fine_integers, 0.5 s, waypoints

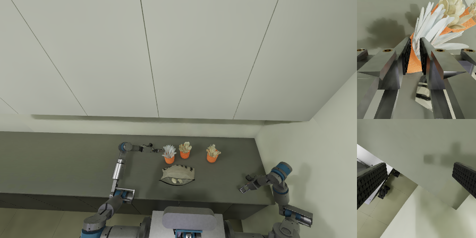R 341 -401 208, 23 4 -97, 58 -81 10, 92. L 629 200 133, 31 -71 -63, -51 -69 52, 14. Camera -41 18 1283, 67 4 -74, 5 -100 -1
34104,-40119,20793,29341,9651,3659,9215,62928,19951,13280,22880,-4899,6552,1352

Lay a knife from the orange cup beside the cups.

34094,-40113,20787,29325,9663,3664,9215,62930,19962,13303,22880,-4899,6552,0
